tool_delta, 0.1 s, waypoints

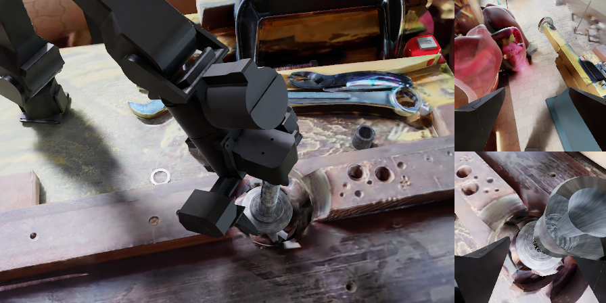R 54 533 259, 49 82 -29, -52 1 -86, 76. L 98 343 895, 76 65 -6, -8 0 -100, 86. Camera 614, 1 85 53, 100 -1 0

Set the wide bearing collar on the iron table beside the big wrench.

R500500500500500500481
